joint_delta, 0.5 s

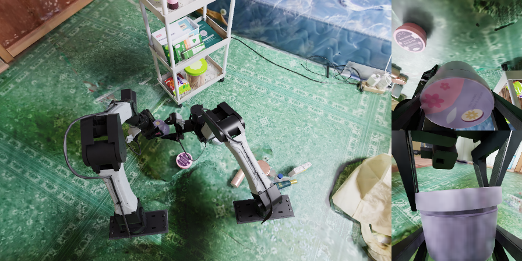R joints 25 155 77 66 -65 -16, 394 127 158, -2 100 -9, 100 3 9, 66. L joints 0 116 73 -38 29 -116, 388 150 197, 13 -48 -87, 92 38 -7, 76. Camera -114 14 1070, 47 -3 -88, -11 -99 -2

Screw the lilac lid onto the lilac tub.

R500497501502495500459 L498504500500500557459
